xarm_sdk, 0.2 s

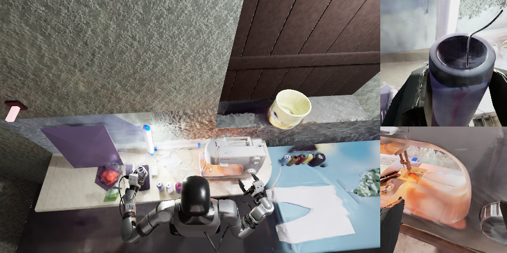R 170 -280 205, 89 38 -26, 38 -92 -4, 80. L 229 322 135, 95 -18 -24, -18 -98 1, 44. Camera -91 40 1217, 50 -1 -86, 0 -100 1
right.set_servo_cartesian([170.3, -280.5, 205.1, -172.1, -74.6, 14.8])
right.set_gripper_position(850)
left.set_servo_cartesian([229.2, 321.6, 135.0, 178.0, -76.0, -8.3])
left.set_gripper_position(465)

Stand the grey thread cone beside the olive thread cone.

right.set_servo_cartesian([170.3, -280.4, 205.1, -172.1, -74.7, 14.8])
left.set_servo_cartesian([201.7, 307.7, 131.9, 177.9, -75.9, -16.7])
left.set_gripper_position(0)
